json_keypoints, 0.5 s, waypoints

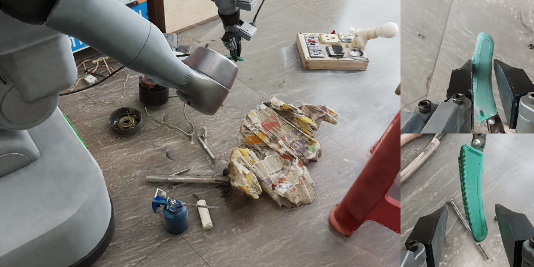R 492 61 136, 66 27 -70, 58 -78 25, 40. L 636 37 172, 18 -8 -98, -92 -37 -14, 18. Camera -138 -844 1008, 40 57 -72, 81 -58 -1
{"right": {"points": [412.0, 28.7, 219.6, 474.3, 84.6, 128.6, 508.7, 38.2, 143.3]}, "left": {"points": [614.6, 46.2, 289.7, 619.0, 29.8, 169.4, 653.6, 44.0, 174.7]}}

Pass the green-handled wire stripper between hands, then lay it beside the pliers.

{"right": {"points": [384.9, 14.1, 249.1, 445.8, 70.7, 157.5, 480.8, 23.7, 171.5]}, "left": {"points": [612.8, 45.3, 288.6, 624.9, 32.3, 169.5, 643.3, 39.7, 172.2]}}
